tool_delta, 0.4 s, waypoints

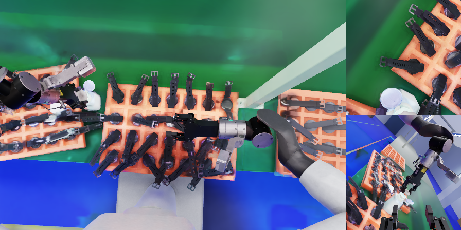R -8 759 67, -100 0 5, 3 -71 71, 45. L -312 861 180, 25 96 15, 51 0 -86, 41. Camera 1010, 0 99 13, 100 0 0

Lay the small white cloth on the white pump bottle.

R500500500499500500501 L497499509500500500459
